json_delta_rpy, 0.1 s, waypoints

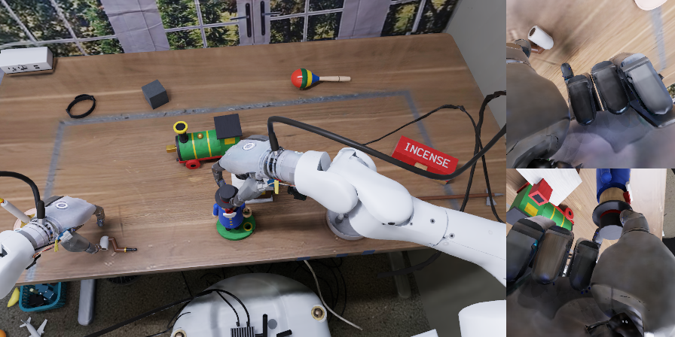R 393 0 185, -7 23 -97, -94 -33 -1, 29, tips -45 -150 226, -43 -190 227, -17 -148 123, 4 -150 118, 19 -160 112. L 406 312 53, -3 7 -100, 100 -5 -4, 45, tips -73 132 225, -73 189 225, -34 144 125, -13 145 122, 3 153 113. Camera 44 12 879, 50 -9 -86, -17 -98 0

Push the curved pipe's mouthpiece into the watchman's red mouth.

{"right": {"position": {"x": -1.1, "y": -1.8, "z": -10.0}, "rotation": {"roll": -0.4, "pitch": 0.7, "yaw": -0.2}, "grip": 0.00, "index": {"index_x": 0.1, "index_y": 0.1, "index_z": 0.0}}, "left": {"position": {"x": -0.2, "y": -0.3, "z": -0.3}, "rotation": {"roll": 0.0, "pitch": 0.3, "yaw": 0.0}, "grip": 0.50, "thumb": {"thumb_x": -0.1, "thumb_y": 0.2, "thumb_z": 0.0}, "index": {"index_x": 0.3, "index_y": -0.6, "index_z": 0.0}, "little": {"little_x": -0.1, "little_y": 0.2, "little_z": -0.1}}}
